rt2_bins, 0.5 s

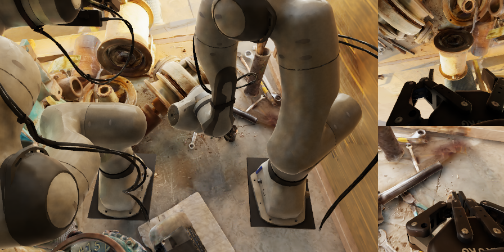R 232 -129 94, 28 -66 -70, -92 -40 1, 7. L 350 313 541, 48 0 -88, 1 100 1, 88. Camera -318 0 1049, 50 5 -86, 5 -100 -3

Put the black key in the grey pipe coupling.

0 128 128 124 128 128 128 193 128 128 128 128 128 128 0
